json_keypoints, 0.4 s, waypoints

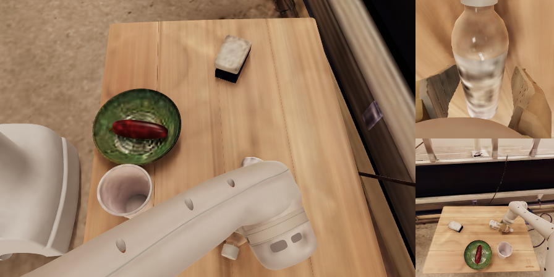R 620 -185 35, 13 32 -94, -92 40 1, 103. Camera 535 -360 685, 4 45 -89, 100 -8 0
{"arm": {"points": [604.4, -223.4, 147.5, 676.4, -209.4, 34.3, 563.4, -160.7, 35.3]}}

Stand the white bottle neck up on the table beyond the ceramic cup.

{"arm": {"points": [604.4, -221.3, 142.7, 651.5, -197.0, 30.0, 589.9, -169.9, 30.1]}}
